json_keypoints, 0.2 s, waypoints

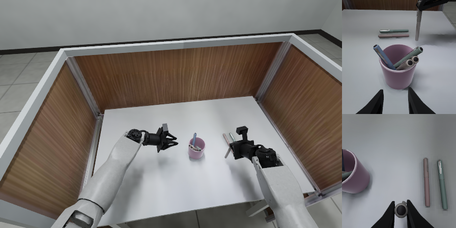R 594 -235 155, 70 25 -67, 29 -95 -6, 15. L 619 47 149, 15 -91 -38, -99 -17 1, 29. Base. Camera 158 61 879, 66 1 -75, 0 -100 -1
{"right": {"points": [510.4, -265.1, 235.2, 589.1, -218.1, 155.8, 599.2, -251.1, 153.8]}, "left": {"points": [600.6, 156.0, 194.9, 595.0, 42.5, 149.1, 643.3, 50.9, 148.8]}, "base": [0.0, 0.0, 0.000]}

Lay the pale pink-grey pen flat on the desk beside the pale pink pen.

{"right": {"points": [522.5, -256.7, 228.8, 597.6, -218.6, 142.1, 605.5, -246.9, 141.5]}, "left": {"points": [600.9, 161.9, 197.0, 595.2, 48.2, 151.4, 644.6, 56.9, 151.1]}}
